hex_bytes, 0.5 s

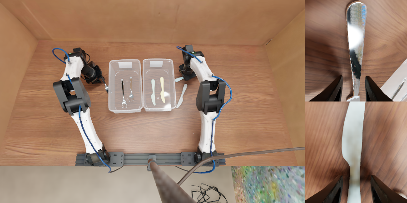R 249 884 471, 12 99 10, 43 4 -90, 37. L -277 880 432, 37 93 4, 80 -34 49, 29. Camera 899, 4 95 32, 100 -4 0

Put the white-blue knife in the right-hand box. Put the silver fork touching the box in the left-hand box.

81B80475E8037FA803FFF80E84271B7FB825818FFF
